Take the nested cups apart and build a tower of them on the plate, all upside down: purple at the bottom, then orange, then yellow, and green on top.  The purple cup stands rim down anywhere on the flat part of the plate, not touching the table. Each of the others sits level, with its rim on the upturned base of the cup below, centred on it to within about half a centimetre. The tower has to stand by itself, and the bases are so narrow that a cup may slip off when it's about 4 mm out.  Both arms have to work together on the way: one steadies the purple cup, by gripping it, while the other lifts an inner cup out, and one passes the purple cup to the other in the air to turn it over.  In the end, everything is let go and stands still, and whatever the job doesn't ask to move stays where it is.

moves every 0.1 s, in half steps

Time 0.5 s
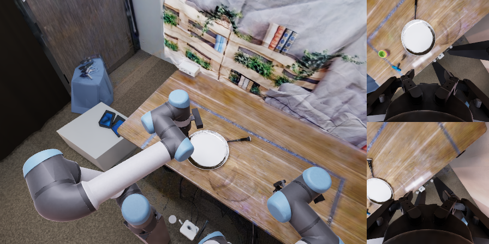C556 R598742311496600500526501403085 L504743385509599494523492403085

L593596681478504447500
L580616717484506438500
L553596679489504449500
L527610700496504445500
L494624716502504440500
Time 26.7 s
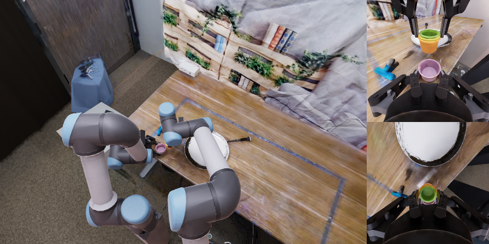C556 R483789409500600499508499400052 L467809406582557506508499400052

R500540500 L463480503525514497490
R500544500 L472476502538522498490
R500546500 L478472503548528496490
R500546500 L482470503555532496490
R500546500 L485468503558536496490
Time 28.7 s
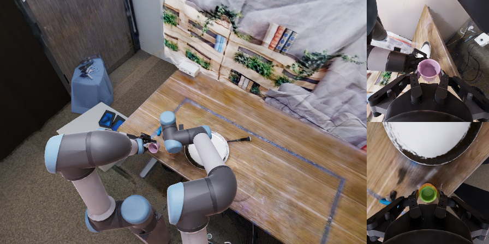C556 R483805409500600500508500400058 L461791402590544501458586470052

R500476500500500500533 L498462494561538494490
R500464500501498502522 L499464496563536496490
R499454503502498503507 L499464496563536496490
R497448502507486514500 L499466496563536496490
R495446503511476526500 L499466496563538496490
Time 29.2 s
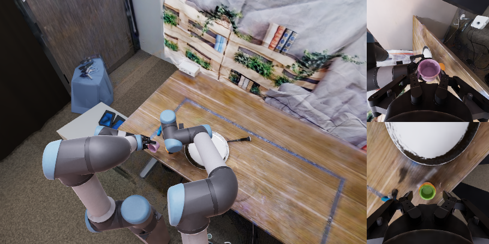C556 R482802408498600500510500401085 L461787401591542497458591506052

R494444502516466537500 L499468496563538496490
R493444500518460544500 L499468496563538496490
R489444498520456547500 L499470496563538496490
R488444496521456548500 L499472496563538496490
R485444496521454548500 L501474497561538497490
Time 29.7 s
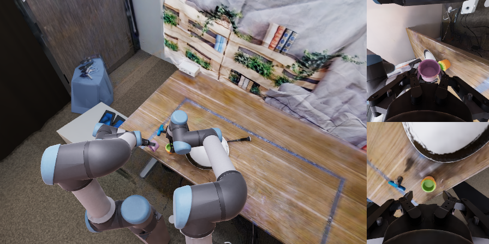C556 R481795408476597505529512405085 L461783399591542492465584541052

R484444494520454550500 L501476497561538497490
R482444491520454550500 L501478497561538497490
R480444489519456548500 L501480497561538497490
R478446489521456548500 L502484499563538496490
R478448489521456548500 L500486500563538496490
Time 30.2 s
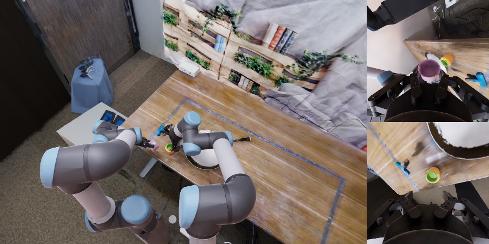C556 R478788406451587505545530416085 L461780398590543488477567571052

R475450488521456548500 L501488502560538495490
R474452487520454550500 L501490502560536495490
R473454485520454550500 L499492503545528498490
R473456485520454550500 L499494503530520498490
R471462486520454550500 L499494503519512499490
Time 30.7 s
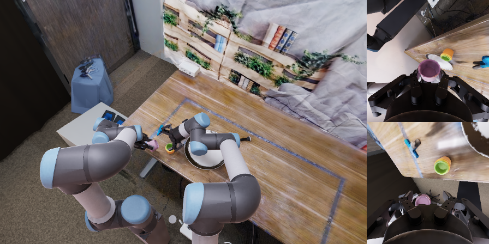C556 R473782404430571498553550432085 L461779398588544485492547588052

R471468486520456550500 L501496504510506500490
R477474491515466539500 L501496504507502500490
R477480491515468536500 L501496504
R478484493514470534500 L501496504
R481486494513472533500 L499498503
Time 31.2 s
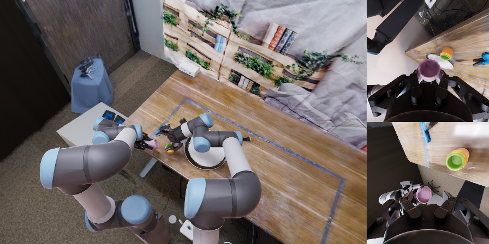C556 R469779401418556488553566447085 L461779399588545485493544590052

R481490494512472531500
R482492495512474531500
R482494495512476528500
R483494497510478525500
R484496499508484519500
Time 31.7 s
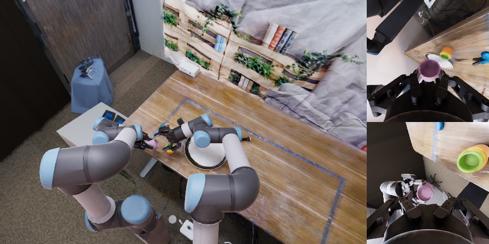C556 R466778400413544479548577458085 L461779399588545485493543590052

R487498499505488514500
R487500499504492509500
R487500499502494506500
R487500499503496505500
R490500500
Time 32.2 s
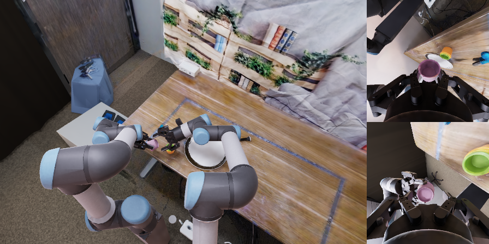C556 R465779400411540476546580462085 L461779399588545485493543590052

R490500500
R490498500
R490500500501498502500
R490500500
R492500498499498503500
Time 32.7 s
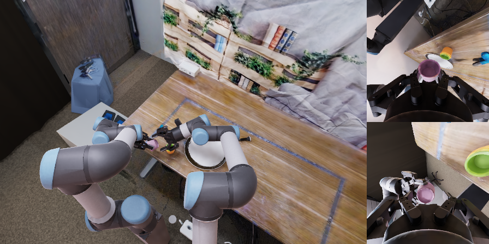C556 R463779399411539476546580462085 L461779399588545485493543590052

R492500498
R492500498502498503500
R493498500
R491498501
R491498501
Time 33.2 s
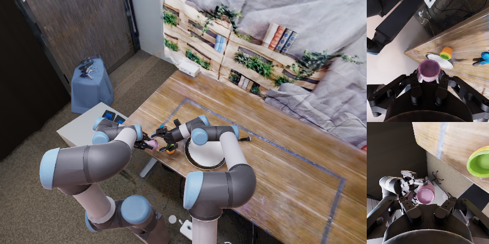C556 R462780399411538475545581463085 L461779399588545485493544590052

R493498500
R494498502
R496498501
hold
hold
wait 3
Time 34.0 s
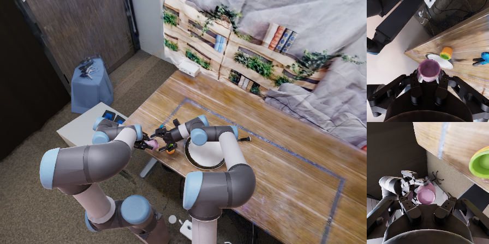C556 R462780399411538475545581464085 L461779399588545485493544590052

R501496502500500500477
R502492503500500500477
R502492503500500500477
R502492503
R502494503500500500491
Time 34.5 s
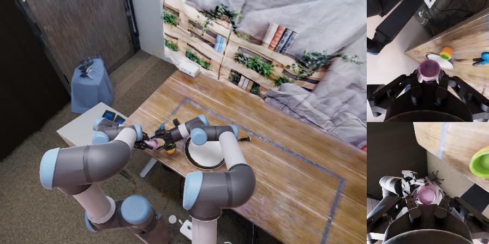C556 R462779399411538475545581463062 L461779399588545485493544590052

R502496503
R501496502500500500460
R501498502500500500460
R501500502500500500460
hold
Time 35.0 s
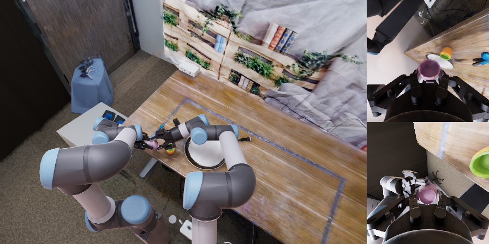C556 R462779399411538475545581463050 L461779399588545485493544590052

R502500499500500500460
R502500499500500500460
R502500499500500500460 L500498500498500501533
L500500500498500501533
L500500500498500501533
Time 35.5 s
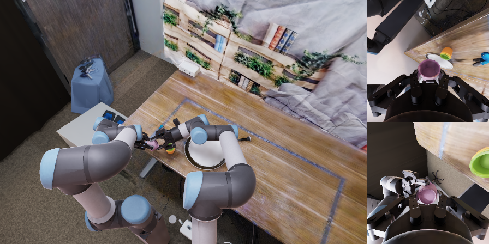C556 R462779399411538475545581463050 L461779399588545485493544590055

L500500500500500500533
L500498500500500500526
L501498502500500500512
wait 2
R503504498499500498490
R514512495496500491490
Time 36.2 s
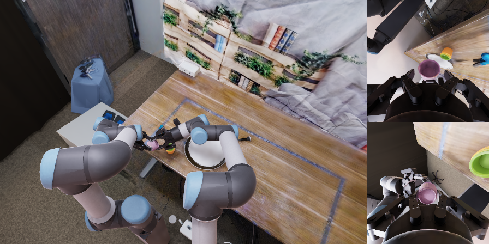C556 R462779399411538475545581463050 L461779399588545485493544589085

R529524492492500478490
R551540489488502465490
R575554489482506449490
R599568492480510436490
R624576497478518423490
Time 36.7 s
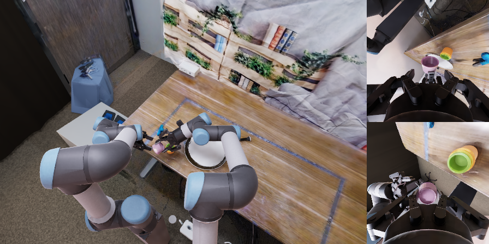C556 R470785398420553473560568457050 L461779399588545485493544589085

R650580506479528413490
R671578516480538404490
R691572526484550399490
R705560536490560398490
R712544543497568400490
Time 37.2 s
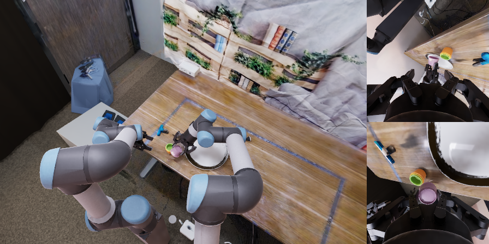C556 R496796400449584479573529439050 L461779399588545485493544589085

R714528546505572405490
R707512547509574411490
R693498544513570420490
R670488538514564432490
R639482533516554445490
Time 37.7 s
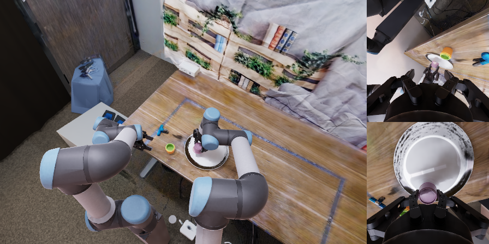C556 R525799406486599494554502416050 L461779399588545485493544589085

R604482523512542460490
R566486515509528474490
R538492510505516487490
R519496506503508493490
R509498503
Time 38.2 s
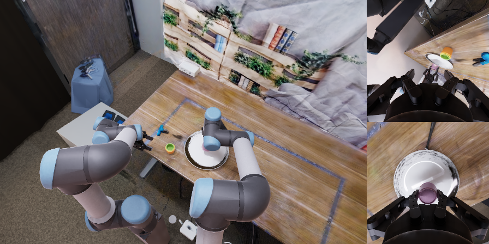C556 R536797408499600499541500409050 L461779399588545485493544589085

R504500502
hold
L502504496501504502500
L510514490506514508500
L522530480511530519500
L534548472520546532500
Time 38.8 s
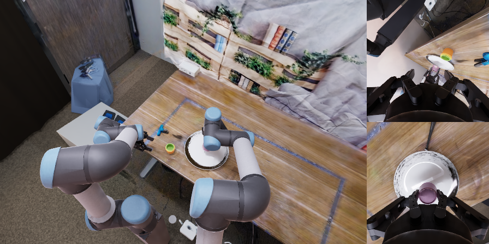C556 R536797409500600500541500409050 L462780398586548481496542591085

L542564466530564543500
L543576468539578553500
L543584478549590561500
L540584492557596565500
L540578512564600568500
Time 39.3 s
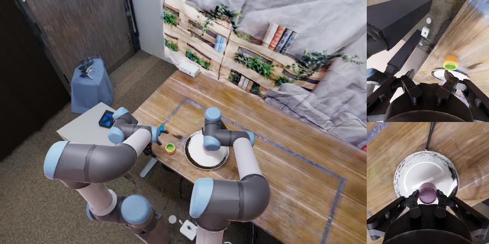C556 R536797409500600500541500409050 L469791394557574465525525594085

L540564533571600568500
L544548553573596564500
L551530567574588558500
L556512573571580550500
L557498572566568542500
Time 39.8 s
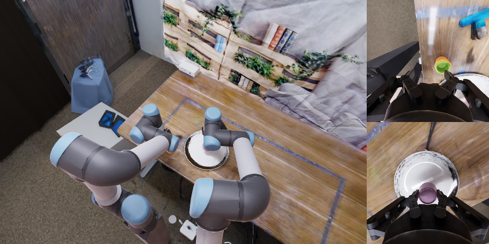C556 R536797409500600500541500409050 L476798402514597480562507578085

L555490562554554533500
L543488545540540523500
L529490528526524513500
L516494516516514509500
L507498507508508504500
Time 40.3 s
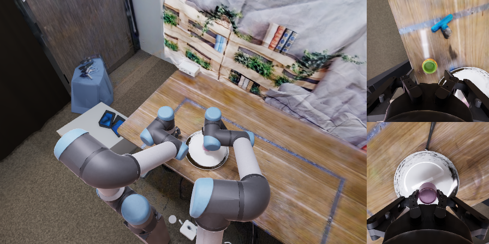C556 R536797409500600500541500409050 L482796409501600499576500565085

hold
hold
L498504497
L498504497
L498502497
